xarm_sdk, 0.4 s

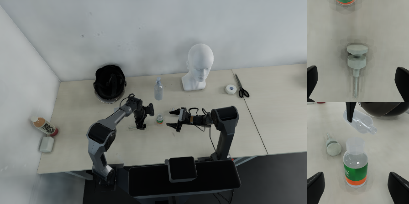R 294 -84 84, 33 88 -34, 94 -35 -1, 79. L 288 94 95, 1 -8 -100, -100 -4 0, 97. Camera -161 33 1050, 52 -2 -85, -7 -100 -2
right.set_servo_cartesian([294.3, -83.5, 83.5, -177.7, -69.8, 67.2])
right.set_gripper_position(684)
left.set_servo_cartesian([288.2, 93.7, 95.0, -179.8, -4.7, -87.8])
left.set_gripper_position(840)

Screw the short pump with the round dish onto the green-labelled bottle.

right.set_servo_cartesian([300.1, -64.7, 71.8, -176.8, -69.8, 66.5])
right.set_gripper_position(688)
left.set_servo_cartesian([288.2, 95.7, 72.4, -179.8, -4.6, -87.9])
left.set_gripper_position(784)
